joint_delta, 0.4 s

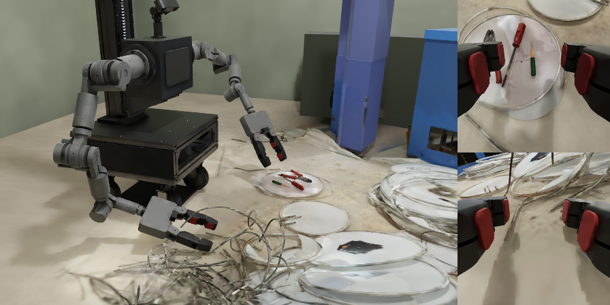R joints 95 -59 -20 52 -84 -78 -9, 365 -306 48, 91 25 -33, 18 -96 -23, 106. L joints -93 -19 162 -123 22 36 -76, 467 360 146, 55 -28 -79, -49 -87 -3, 106. Camera 941 -1677 952, -32 88 -34, 94 34 0

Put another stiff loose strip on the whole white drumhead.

R500497506502506502497499 L484495529499527513477500
